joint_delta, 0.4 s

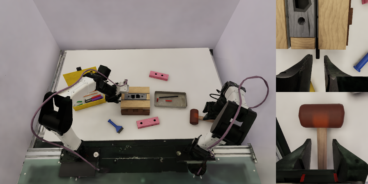R joints -30 87 56 -64 2 72, 198 -391 67, -9 2 -100, 97 -21 -9, 45. L joints -21 97 66 -43 37 64, 293 111 90, 0 -63 -77, -100 1 -1, 23. Camera -177 -4 944, 52 0 -85, -1 -100 0

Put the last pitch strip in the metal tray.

R500500500500500500501 L502512497502501507477
